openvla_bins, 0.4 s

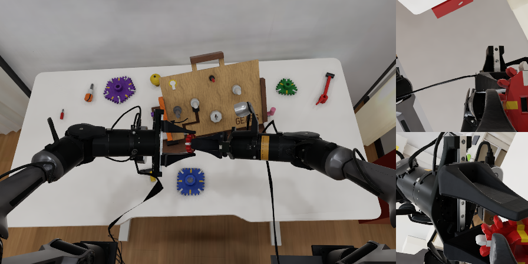R 3 25 605, -96 -3 28, 28 -1 96, 24. L -20 25 609, 95 3 31, 3 -100 -2, 43. Camera 873, -6 -41 -91

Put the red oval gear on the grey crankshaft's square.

128 128 128 129 128 127 0 128 128 128 129 128 128 0
